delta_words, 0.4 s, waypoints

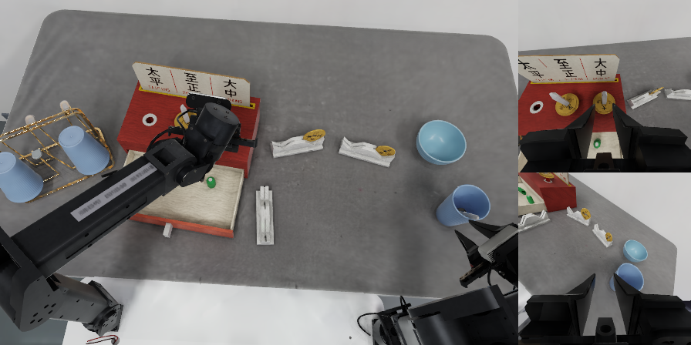R 428 706 173, -30 61 74, 80 -25 54, 32. L -64 683 390, 13 67 73, 99 -1 -17, 28. Camera 876, 2 92 38, 100 -2 0

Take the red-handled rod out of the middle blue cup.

R right 69 up 2 near 10 tipnear 3 ccw 1 tipright 5 open 1 L right 0 open 1
